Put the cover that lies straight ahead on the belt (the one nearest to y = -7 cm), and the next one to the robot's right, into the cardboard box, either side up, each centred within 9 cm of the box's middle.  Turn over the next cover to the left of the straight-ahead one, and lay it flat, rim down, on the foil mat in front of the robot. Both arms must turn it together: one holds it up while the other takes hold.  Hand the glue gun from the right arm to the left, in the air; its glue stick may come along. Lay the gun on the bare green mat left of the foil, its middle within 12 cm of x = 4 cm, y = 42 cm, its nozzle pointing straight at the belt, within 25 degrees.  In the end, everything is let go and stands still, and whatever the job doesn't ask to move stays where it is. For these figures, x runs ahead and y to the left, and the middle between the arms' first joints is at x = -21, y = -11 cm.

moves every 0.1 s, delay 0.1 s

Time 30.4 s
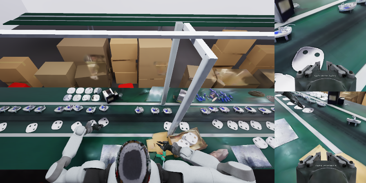C548 R550795352436559549561500579017e640685270 L405817407547571553576498435018e369741278

R475493503501497501500
R486496502
R489496502
R489497502501499501500 Le497495502
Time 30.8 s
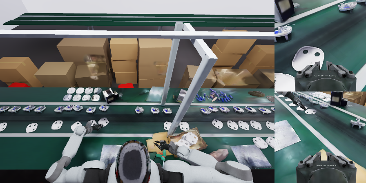C548 R544794353435559547559500581017e641689271 L405817407547571553576498435018e369741279

R487496501 Le497494502
R490497501 L498499501
R492497501
R492497502501499500500
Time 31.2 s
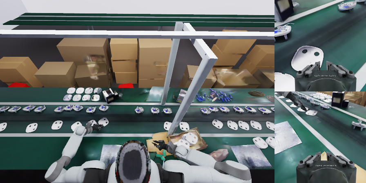C548 R540794353434558547558501581017e641691272 L406818406547571552576498435018e368740279

R493497502
R492497501
R493497501501499500500
R495497500
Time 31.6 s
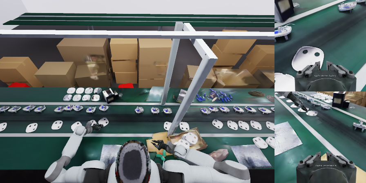C548 R537793353434558547558500581017e641693272 L406817407547571552576498435018e368740279

R498498501
hold
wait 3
L507505507
L515510515
